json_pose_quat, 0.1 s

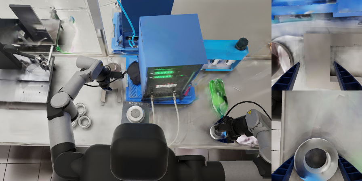R 224 -488 16, -3 35 -94, 100 7 -1, 81. L 500 139 28, 2 -27 -96, -100 -2 -1, 68. Camera 9 -20 1268, 34 0 -94, 2 -100 0
{"right": {"position": [0.224, -0.488, 0.016], "rotation": [0.131, -0.672, -0.719, -0.119], "gripper": 0.081}, "left": {"position": [0.500, 0.139, 0.028], "rotation": [0.091, 0.707, -0.694, 0.102], "gripper": 0.068}}

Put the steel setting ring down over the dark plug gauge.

{"right": {"position": [0.221, -0.496, 0.018], "rotation": [0.123, -0.672, -0.722, -0.108], "gripper": 0.068}, "left": {"position": [0.496, 0.145, 0.049], "rotation": [0.091, 0.708, -0.694, 0.095], "gripper": 0.069}}
